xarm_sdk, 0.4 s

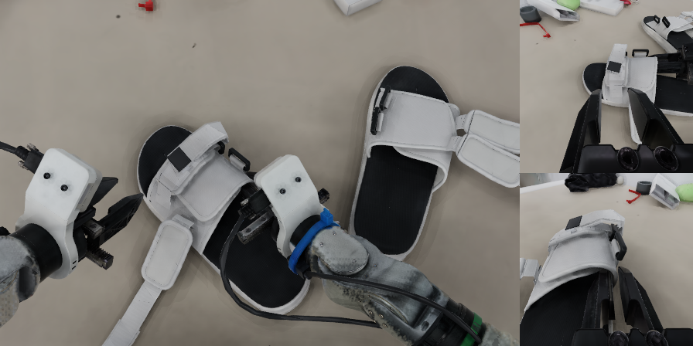R 380 18 41, 77 54 -34, 57 -82 -1, 8. L 347 145 112, 68 -55 -49, -62 -78 1, 27. Camera 83 28 661, 45 -4 -89, -8 -100 0
right.set_servo_cartesian([379.6, 18.0, 41.2, -178.6, -69.9, 33.3])
right.set_gripper_position(87)
left.set_servo_cartesian([346.6, 144.5, 111.6, 178.5, -60.4, -37.3])
left.set_gripper_position(280)

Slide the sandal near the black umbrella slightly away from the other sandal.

right.set_servo_cartesian([379.2, 18.4, 40.6, -178.1, -69.7, 33.1])
right.set_gripper_position(0)
left.set_servo_cartesian([346.7, 144.5, 111.8, 178.5, -60.4, -37.3])
left.set_gripper_position(288)
